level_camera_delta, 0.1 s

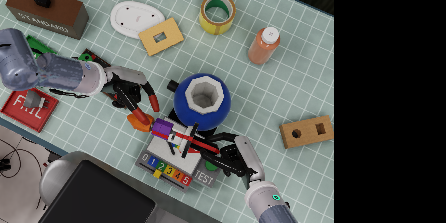R 76 822 113, -90 3 44, 35 63 69, 25, tips -12 73 144, -28 113 143, -27 76 81, -46 83 80, -63 89 75. L -34 816 182, 76 20 -62, 28 76 59, 52, tips 14 57 146, 28 125 143, 26 80 79, 43 81 74, 61 89 69. Camera 1109, 0 98 22, 100 0 0

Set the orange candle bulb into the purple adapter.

R518486506528506488475t500500500i500500500 L500500499485490499506t500500500i500500500
